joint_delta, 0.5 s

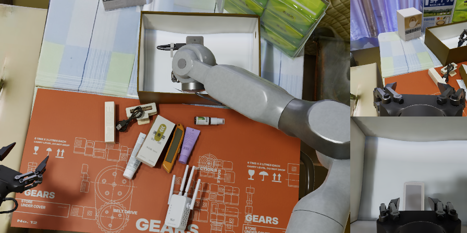R joints 17 71 -79 72 142 -27 52, 579 -31 64, 25 4 -97, 13 -99 0, 64. L joints 117 -68 -72 -136 -24 34 31, 293 332 222, 77 -22 -60, -27 -96 0, 89. Camera 120 -37 1329, 26 3 -97, 11 -99 0

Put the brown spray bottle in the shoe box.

R685417364647326355238474
